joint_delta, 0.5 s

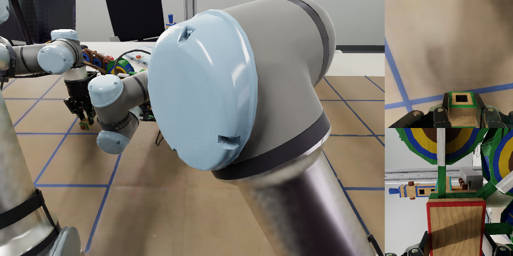R joints 136 -45 75 -30 -216 -89, 622 135 187, 99 -16 -1, -1 1 -100, 63. L joints -77 -116 -100 -63 94 23, 571 389 50, -18 3 -98, -19 -98 0, 32. Camera -67 -31 587, 74 2 -67, 2 -100 -1

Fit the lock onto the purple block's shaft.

R500500500500500500461 L534564493522488636468
